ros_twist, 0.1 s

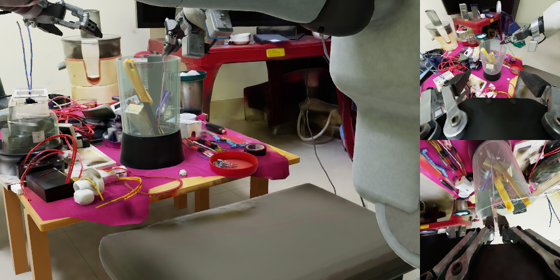R 615 123 265, 81 7 -58, 1 99 12, 9. L 546 338 319, 45 -76 -47, -86 -51 0, 101. Camera -410 625 398, 82 -50 -29, -52 -85 0

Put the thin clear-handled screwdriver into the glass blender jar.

right_twist: {linear: {x: 0.001, y: 0.001, z: 0.006}, angular: {x: -0.01, y: 0.01, z: 0.03}}
right_gripper: {position: 0.020}
left_twist: {linear: {x: 0.000, y: 0.000, z: 0.000}, angular: {x: 0.00, y: 0.00, z: 0.00}}
left_gripper: {position: 0.101}
